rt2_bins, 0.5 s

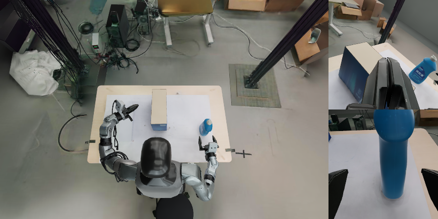R 220 -292 115, 97 11 -22, 9 -99 -8, 82. L 351 143 298, 62 -78 -12, -71 -62 33, 0. Camera -17 -9 1191, 37 0 -93, 3 -100 2

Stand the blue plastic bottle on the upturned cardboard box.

0 129 122 126 121 126 127 0 129 127 133 134 122 126 255
